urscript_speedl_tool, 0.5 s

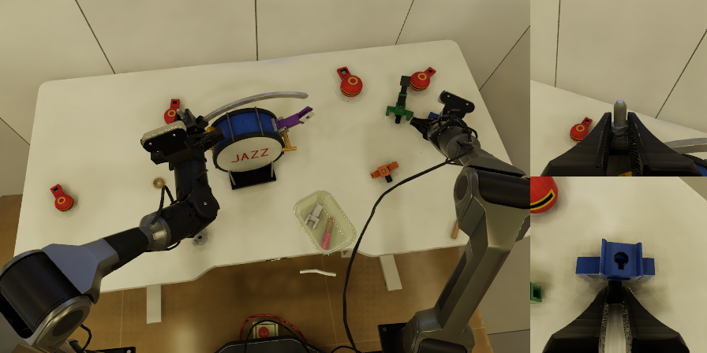R 435 854 536, 29 78 56, 88 2 -48, 13. L -162 641 433, -19 15 97, 93 -28 23, 14. Camera 868, 0 90 43, 100 1 0

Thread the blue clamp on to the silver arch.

speedl(in_tool([0.001, -0.046, -0.120, 0.15, -0.29, 0.00]), a=5) # right
rq_move(255) # right
speedl(in_tool([0.000, 0.000, 0.000, 0.00, 0.00, 0.00]), a=5) # left
rq_move(255) # left
